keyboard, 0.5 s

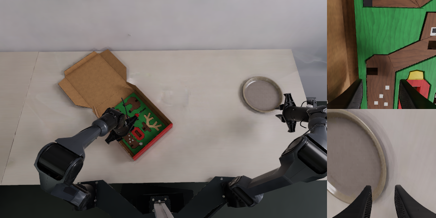R 526 875 335, -8 91 42, 14 42 -89, 26. L -175 917 245, 0 100 0, 74 -1 67, 42. Camera 956, 0 93 37, 100 0 0

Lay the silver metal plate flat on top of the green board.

R> a1 f31 w11 x8 L> f1 x1
